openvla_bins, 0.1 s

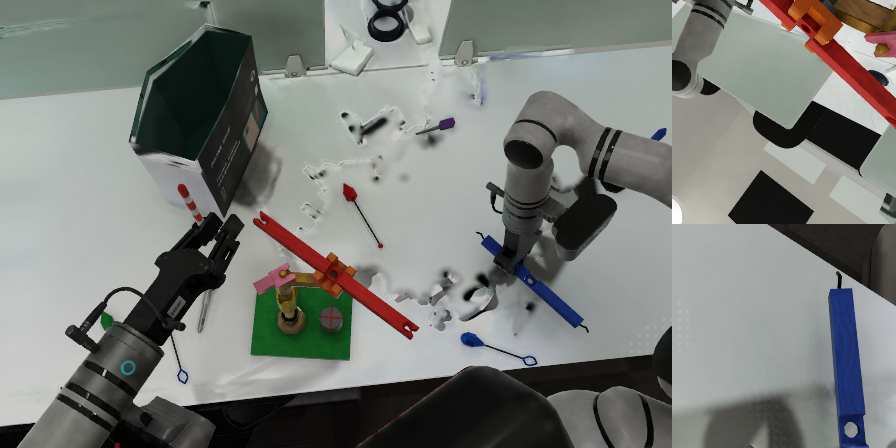R 288 64 995, 17 53 83, -72 64 -27, 16. L -121 6 644, 47 -76 45, -75 -7 66, 30. Camera 1017, 0 -36 -93

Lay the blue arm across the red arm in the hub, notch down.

121 122 119 126 126 137 0 129 121 124 136 123 123 115
